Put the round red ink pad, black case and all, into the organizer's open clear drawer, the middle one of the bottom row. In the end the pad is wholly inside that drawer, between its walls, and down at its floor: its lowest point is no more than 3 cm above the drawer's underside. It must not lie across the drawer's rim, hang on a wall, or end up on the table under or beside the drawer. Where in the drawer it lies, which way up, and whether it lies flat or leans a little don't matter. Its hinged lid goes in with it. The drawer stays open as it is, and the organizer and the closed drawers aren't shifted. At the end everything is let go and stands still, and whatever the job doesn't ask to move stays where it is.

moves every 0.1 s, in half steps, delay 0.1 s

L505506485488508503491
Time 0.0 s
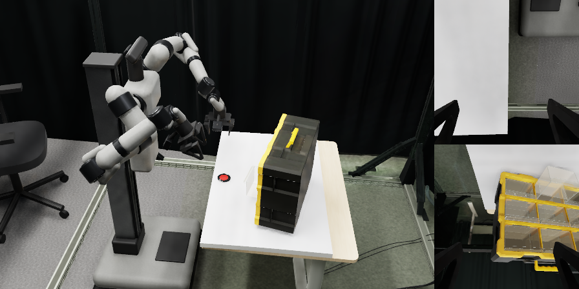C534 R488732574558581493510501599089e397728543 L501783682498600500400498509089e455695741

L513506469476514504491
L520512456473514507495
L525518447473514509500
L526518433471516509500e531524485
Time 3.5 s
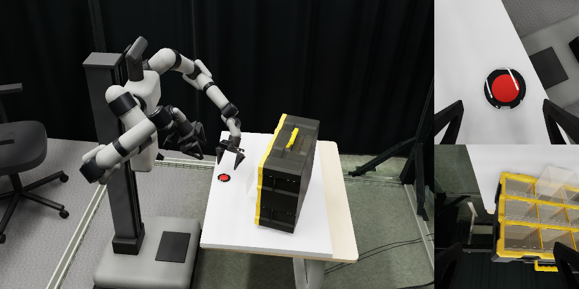C534 R488732574558581493510501599090e397728543 L509803643472581448412500548080e469724731

L495526488
L499526492
L497526490
L495522490
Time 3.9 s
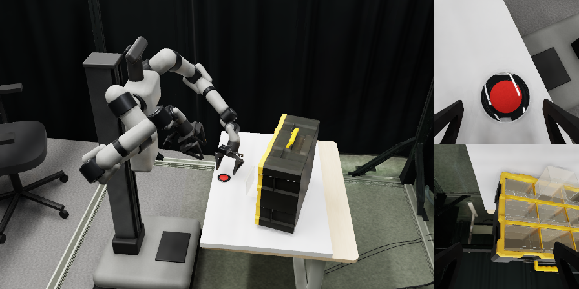C534 R488732574558581493510501599090e397728543 L508808641472581448412500548080e469728729

L497514494
L500512496
L502514498
L500516498
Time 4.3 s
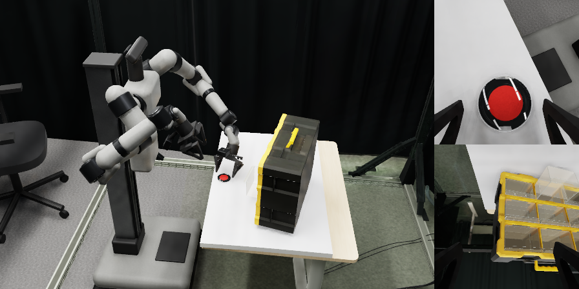C534 R488732574558581493510501599090e397728543 L507811640472581448412500548080e469729728

L500514498
L500512496
L499512494
L498510496500500500494
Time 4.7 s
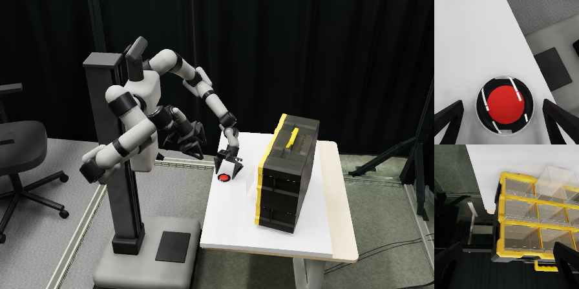C534 R488732574558581493510501599090e397728543 L507813639472581448412500548080e469731727

L498506498500500500494
L500502500500500498489
L500502500500500498489
L500502500500500500489
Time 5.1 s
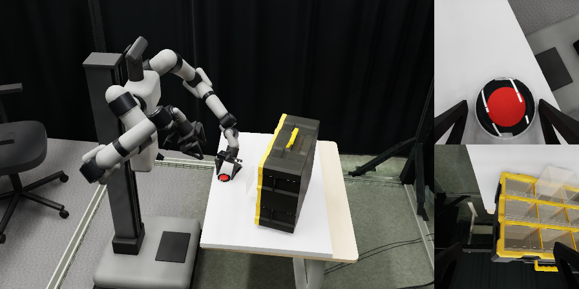C534 R488732574558581493510501599090e397728543 L507814639472581449412500548068e469731726

L502500500500498500489
L502500500500498500489
L500500500500500500489
L500500500500500500494
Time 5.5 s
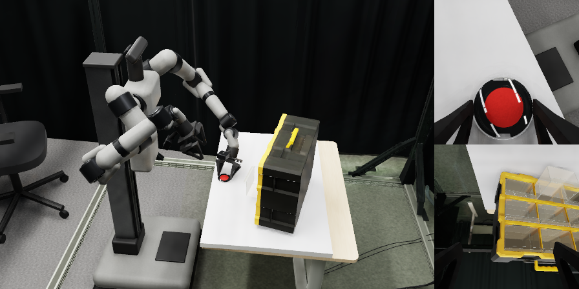C534 R488732574558581493510501599090e397728543 L507814639472581448412500548059e469731726

L500500500500500500494
L498500500500500500494
L500500500500500500505
hold
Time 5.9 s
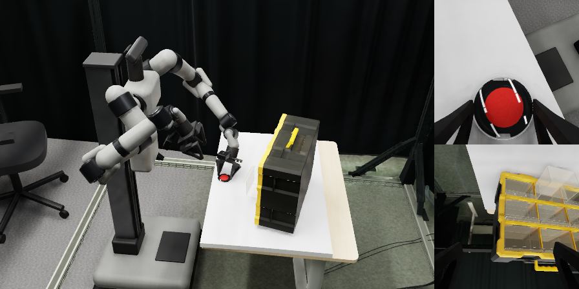C534 R488732574558581493510501599090e397728543 L507814639472581448412500548059e470731726

hold
L500492500503514492500
L502482500506528483500
L506468497508534479500
L510458497508536481500
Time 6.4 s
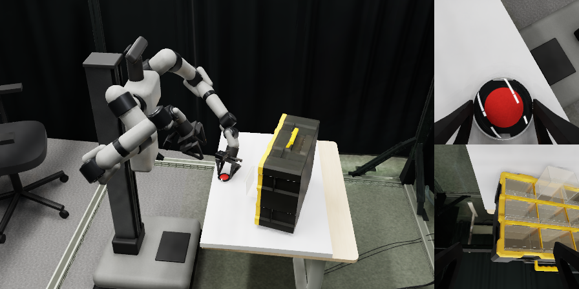C534 R488732574558581493510501599090e397728543 L507813640473584454418504557059e471729726

L515444486506538479500
L519440484508536479500
L520440482508536479500
L522440480508536479500
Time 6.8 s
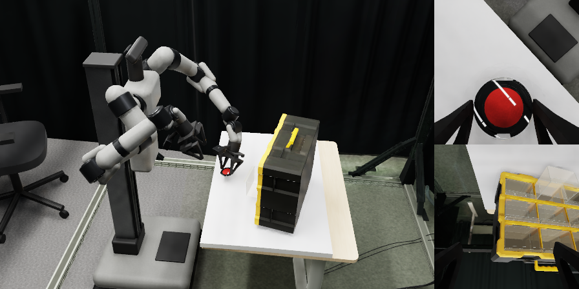C534 R488732574558581493510501599090e397728543 L510803638475590465435511575059e474723724

L526444477508536479500
L528444473508538479500
L531448471508536479500
L536452474508534479500
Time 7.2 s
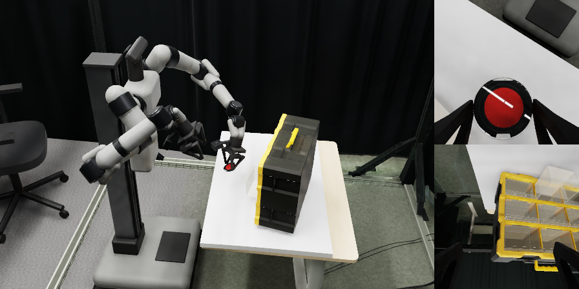C534 R488732574558581493510501599090e397728543 L513793633479595476459514590059e479719720

L542454474508534479500
L543454472508536477500
L545458467508536477500
L545460465510534479500
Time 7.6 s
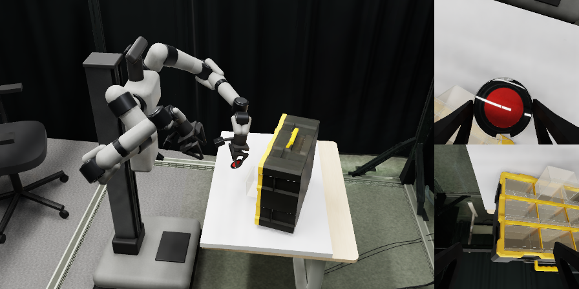C534 R488732574558581493510501599090e397728543 L521785628488598485485513598059e484715712

L547464465510534479500
L547468463508536479500
L530478477505520487500
L528486479505516487500
